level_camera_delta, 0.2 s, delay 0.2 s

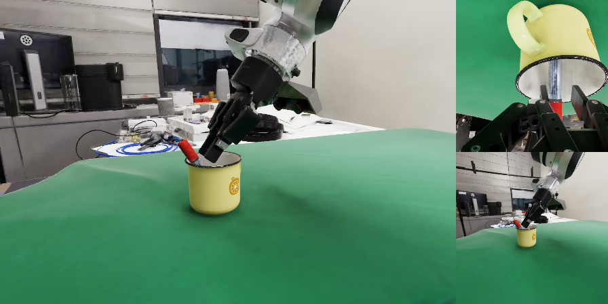R -32 110 431, -57 80 -20, 34 0 -94, 31. Camera 209, -1 25 97, 100 2 0

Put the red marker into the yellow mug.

R518452506500500500503
